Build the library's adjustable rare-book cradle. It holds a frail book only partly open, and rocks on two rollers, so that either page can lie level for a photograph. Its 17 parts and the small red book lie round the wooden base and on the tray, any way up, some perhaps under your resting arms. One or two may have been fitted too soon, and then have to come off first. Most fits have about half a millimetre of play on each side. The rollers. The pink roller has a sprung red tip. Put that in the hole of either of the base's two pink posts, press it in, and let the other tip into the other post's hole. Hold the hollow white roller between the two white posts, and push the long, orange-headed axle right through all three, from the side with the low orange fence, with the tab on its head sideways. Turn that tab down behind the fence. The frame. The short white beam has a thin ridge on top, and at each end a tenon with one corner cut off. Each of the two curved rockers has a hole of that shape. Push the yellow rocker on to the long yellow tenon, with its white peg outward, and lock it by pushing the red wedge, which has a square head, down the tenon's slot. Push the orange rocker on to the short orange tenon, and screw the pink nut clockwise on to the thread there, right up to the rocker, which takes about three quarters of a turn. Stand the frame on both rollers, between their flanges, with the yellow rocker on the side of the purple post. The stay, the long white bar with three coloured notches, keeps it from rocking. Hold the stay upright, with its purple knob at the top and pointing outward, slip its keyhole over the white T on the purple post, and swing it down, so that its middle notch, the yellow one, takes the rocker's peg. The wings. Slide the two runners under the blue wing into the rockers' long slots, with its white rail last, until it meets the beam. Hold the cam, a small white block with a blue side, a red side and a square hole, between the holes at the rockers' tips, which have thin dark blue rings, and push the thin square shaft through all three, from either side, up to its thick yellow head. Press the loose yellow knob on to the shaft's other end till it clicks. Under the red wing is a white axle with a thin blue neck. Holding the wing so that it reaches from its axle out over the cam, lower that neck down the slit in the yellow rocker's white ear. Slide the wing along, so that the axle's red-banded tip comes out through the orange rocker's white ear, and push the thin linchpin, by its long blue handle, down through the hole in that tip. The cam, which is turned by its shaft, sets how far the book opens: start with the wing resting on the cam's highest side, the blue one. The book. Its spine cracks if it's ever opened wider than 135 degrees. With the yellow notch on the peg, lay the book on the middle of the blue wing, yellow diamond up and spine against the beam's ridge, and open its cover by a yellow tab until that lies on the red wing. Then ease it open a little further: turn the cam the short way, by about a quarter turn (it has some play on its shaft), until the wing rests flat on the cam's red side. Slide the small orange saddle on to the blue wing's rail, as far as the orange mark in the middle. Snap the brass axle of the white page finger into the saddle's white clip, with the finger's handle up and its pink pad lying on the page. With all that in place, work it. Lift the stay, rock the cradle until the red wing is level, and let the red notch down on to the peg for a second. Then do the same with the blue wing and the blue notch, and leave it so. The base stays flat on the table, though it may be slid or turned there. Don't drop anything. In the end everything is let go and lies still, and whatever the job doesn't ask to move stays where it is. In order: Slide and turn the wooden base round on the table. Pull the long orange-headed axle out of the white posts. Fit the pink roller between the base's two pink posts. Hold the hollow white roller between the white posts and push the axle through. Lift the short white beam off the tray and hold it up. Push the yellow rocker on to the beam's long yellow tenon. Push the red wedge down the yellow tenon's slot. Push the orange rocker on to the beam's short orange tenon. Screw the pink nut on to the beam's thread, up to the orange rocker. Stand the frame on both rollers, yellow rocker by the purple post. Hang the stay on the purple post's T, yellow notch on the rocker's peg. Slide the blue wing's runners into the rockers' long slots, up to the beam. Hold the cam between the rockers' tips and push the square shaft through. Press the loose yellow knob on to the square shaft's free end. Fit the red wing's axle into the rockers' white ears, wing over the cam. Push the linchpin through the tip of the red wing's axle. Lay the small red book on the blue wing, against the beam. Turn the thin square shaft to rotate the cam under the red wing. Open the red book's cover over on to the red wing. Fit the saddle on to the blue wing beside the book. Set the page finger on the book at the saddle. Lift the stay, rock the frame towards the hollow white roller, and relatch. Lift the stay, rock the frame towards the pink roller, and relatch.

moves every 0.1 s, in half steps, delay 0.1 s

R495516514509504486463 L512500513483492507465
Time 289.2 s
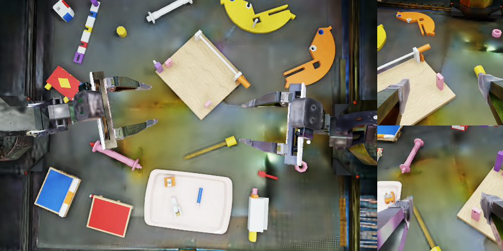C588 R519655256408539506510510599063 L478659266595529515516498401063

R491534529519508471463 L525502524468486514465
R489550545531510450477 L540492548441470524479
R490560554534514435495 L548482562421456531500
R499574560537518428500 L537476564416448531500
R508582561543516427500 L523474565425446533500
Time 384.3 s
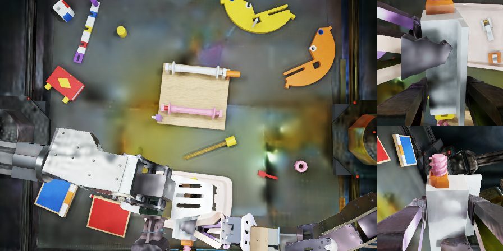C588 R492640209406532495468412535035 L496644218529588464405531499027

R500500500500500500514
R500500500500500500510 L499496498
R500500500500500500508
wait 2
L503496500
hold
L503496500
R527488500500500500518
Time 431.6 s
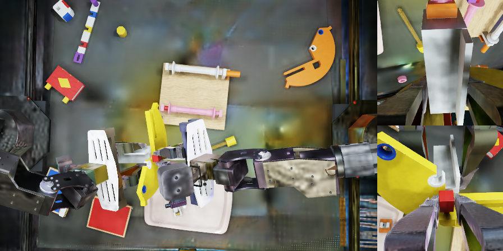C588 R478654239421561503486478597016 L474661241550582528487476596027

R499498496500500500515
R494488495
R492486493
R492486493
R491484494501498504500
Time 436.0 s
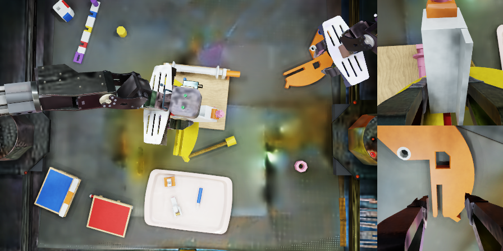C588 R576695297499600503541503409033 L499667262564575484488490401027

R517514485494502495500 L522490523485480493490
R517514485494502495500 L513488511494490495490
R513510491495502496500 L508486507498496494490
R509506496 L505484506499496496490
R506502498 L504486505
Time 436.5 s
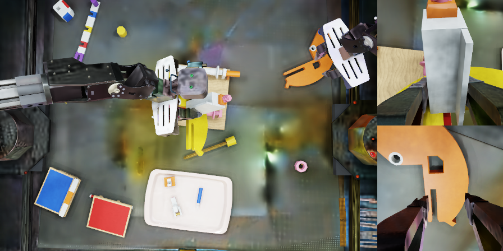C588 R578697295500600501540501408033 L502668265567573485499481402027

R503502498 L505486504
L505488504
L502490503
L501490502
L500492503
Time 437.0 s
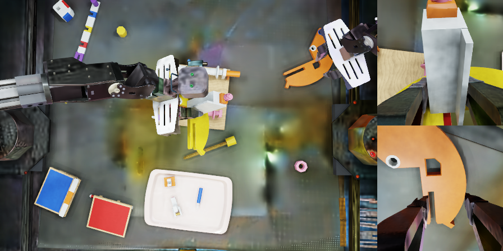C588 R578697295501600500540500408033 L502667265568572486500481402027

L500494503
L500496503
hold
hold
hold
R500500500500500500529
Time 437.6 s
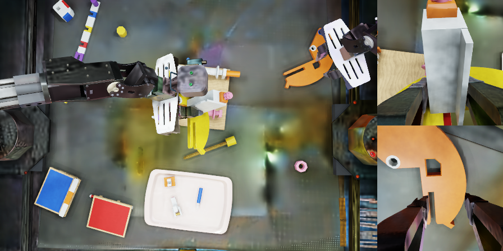C588 R578697295501600500540500408033 L502667266568572486500481402027

R500500500500500500529
R500500500500500500517
hold
hold
hold
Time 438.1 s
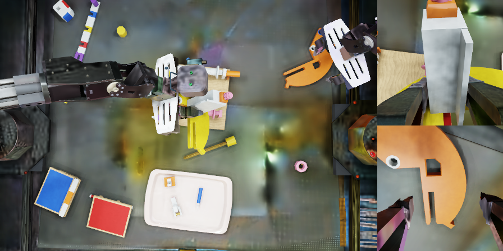C588 R578697295501600500540500408062 L502667266568572486500481402027

R500526500
R500550500500498500500
R503554500
R501546502
R500530500
R500518500
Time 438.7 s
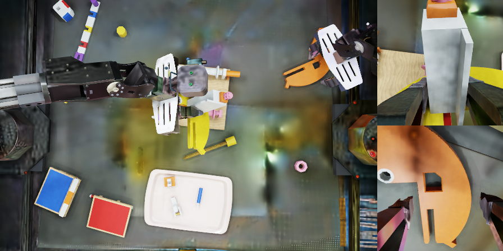C588 R579706295501600500541500409062 L502667266568572486500481402027

R500512500
R500510500
R499510498
R499510498
R499510498
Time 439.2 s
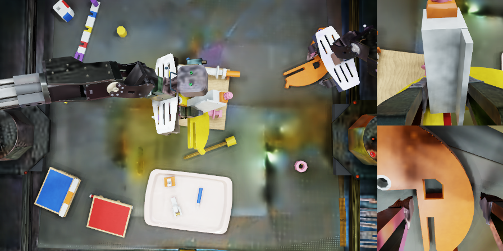C588 R579709295501600500541500409062 L502667266568572486500481402027

R499510498
R499508498
R499504498
hold
hold
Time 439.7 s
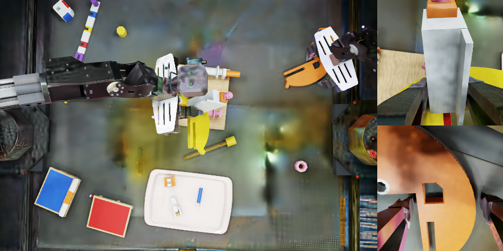C588 R579710295501600500541500409062 L502667266568572486500481402027

hold
R499500498500498500460
R499500498500500500460
R499500498500500500460
R499500498500500500460
R499500498500500500460
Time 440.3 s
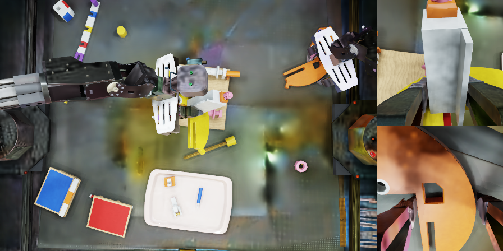C588 R579710295501600500541500409055 L502667266568572486500481402027

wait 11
R497470502
R495440504501498502490
R465402493505480516490
R434376484510460530490
R408370466512444541490
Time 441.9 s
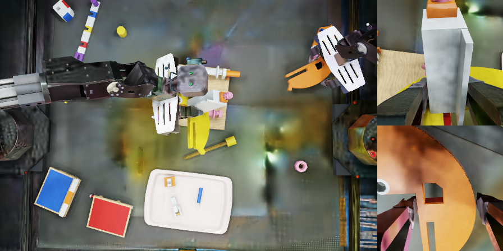C588 R576700292497600500548501412055 L502667266568572486500481402027

R398372456514436547490
R388376455515434548490
R384376461514436547490
R380378464515440544490
R376378466515444544490
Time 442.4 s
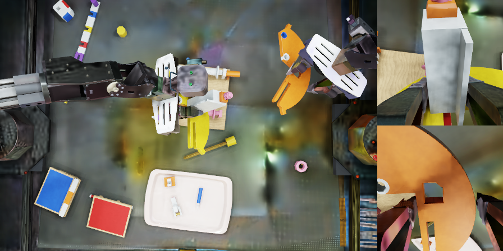C588 R553674281465594498579529446055 L502667266568572486500481402027

R373380462513448542490
R373382459512450541490
R381398456510454537490
R390414454510460535490
R418458473508476524490
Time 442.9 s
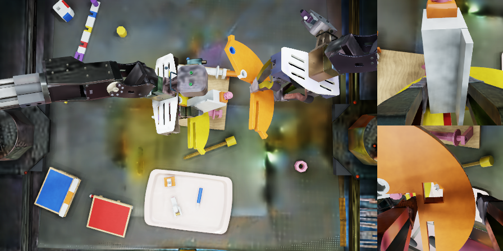C588 R527652269443581487582555483055 L502667266568572486500481402027

R442494488505490514490
R467500502503498508490
R480494507504500505490
R490490510
R491488509
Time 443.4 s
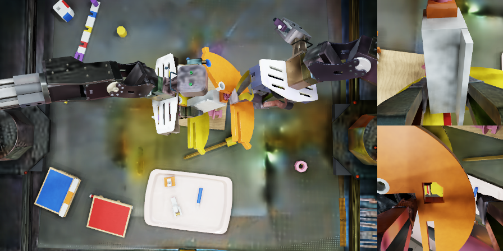C588 R519651265439578483579560490055 L502667266568572486500481402027

R491488509
R491488509
R491488509
R495492506
R499496506
R500496503
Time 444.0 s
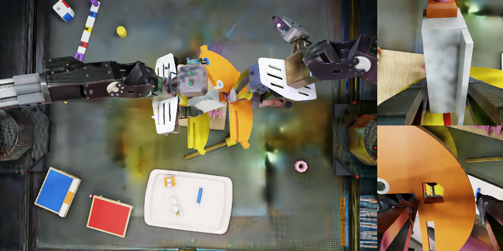C588 R517650266438577484579561490055 L502667266568572486500481402027

hold
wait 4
R498502504
R497504502500502503490
R494508502
R496510501
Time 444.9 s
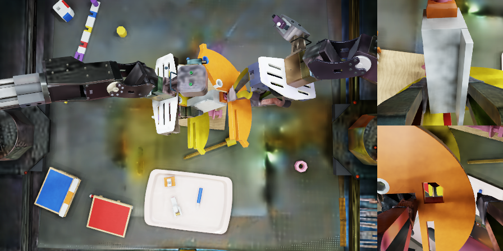C588 R517650267437576485577562491055 L502667266568572486500481402027

R500514497
R502514496
R504514495
R504514495
R505516496
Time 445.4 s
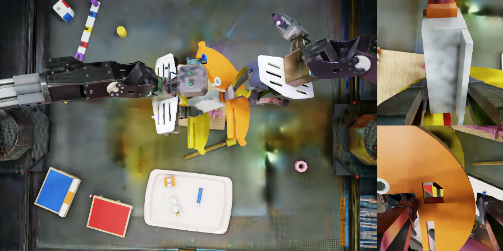C588 R516649267436575486577563490055 L502667266568572486500481402027

R505512496
R503508498
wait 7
R499500498
R498502497
R496506498
R495506496
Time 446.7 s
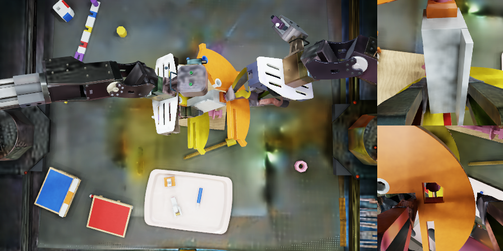C588 R516651267437576485577562490055 L502666266568572486500481402027

R495508496
R494506495
R494506495
R494506495
R494506495
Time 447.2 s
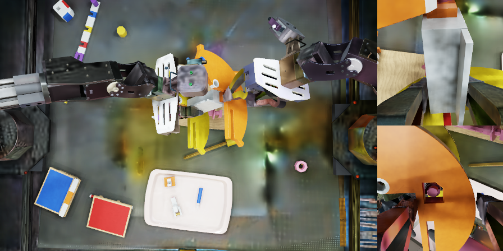C588 R515653267437576485578562489055 L502666266568572486500481402027

R494506495
R494506495
R494502495
R496502495
hold
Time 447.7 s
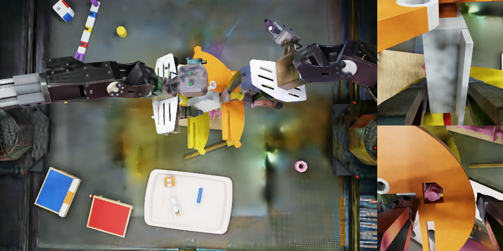C588 R514654266437576485578562490055 L502666266568572486500481402027

hold
hold
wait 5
R497500500
R494500499499502498490
R494504499
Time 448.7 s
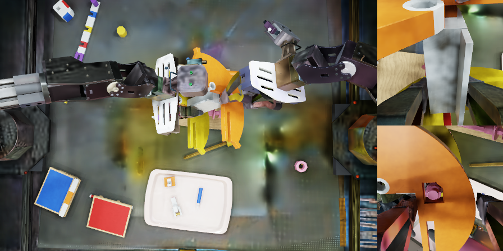C588 R514654266437576485578562489055 L502666266568572486500481402027

R493502500
R493502500
R493504500
R494504499
R493502498
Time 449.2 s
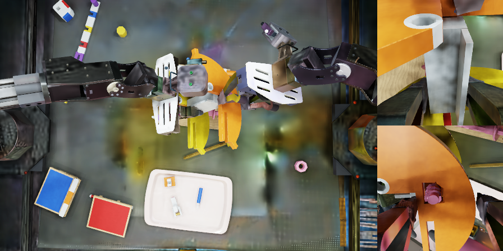C588 R513655266437576485578562488055 L502666266568572486500481402027

R494504499
R494504499
R496502498
hold
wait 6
R497500500501498502514
